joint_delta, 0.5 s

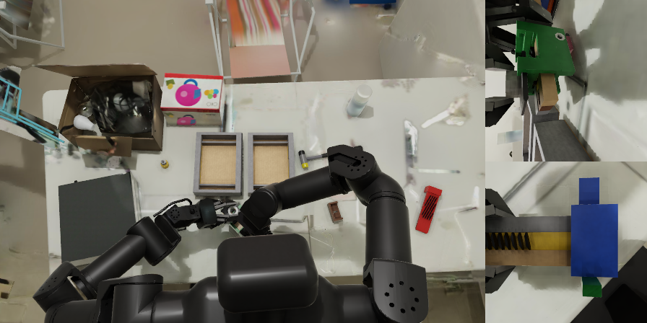R joints -74 -14 120 -99 46 -30 56, 223 -2 45, 0 -1 -100, -68 73 -1, 50. L joints -3 53 -45 -111 -160 -7 30, 295 64 104, 19 -85 -49, 98 22 0, 32. Camera 36 23 1308, 33 0 -94, -3 -100 -1

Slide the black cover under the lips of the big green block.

R500500500500500500500458 L496507461470499486460495
